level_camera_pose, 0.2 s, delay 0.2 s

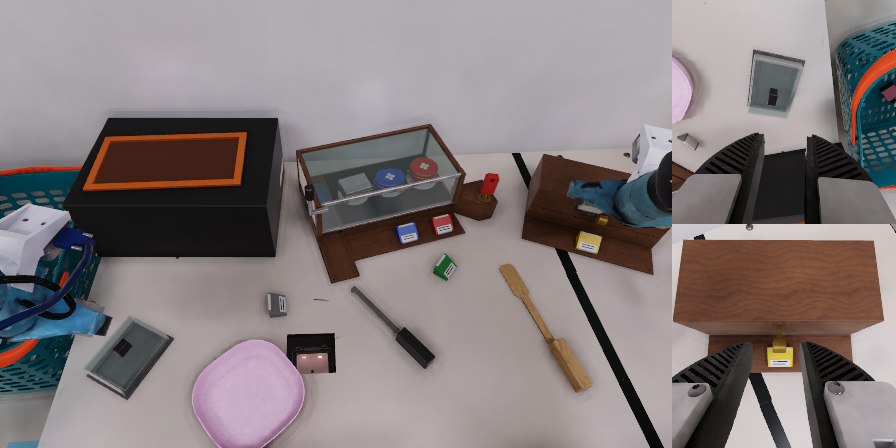R 423 513 439, 21 82 53, 94 -1 -35, 40. L -305 472 239, 4 94 34, -97 -4 22, 35. Camera 752, 0 77 63, 100 0 0
R606628360521582553594499465040 L424618310504594534403496522035

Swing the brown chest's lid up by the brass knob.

R607637362521582554593500464041 L424618310504594535403496522036
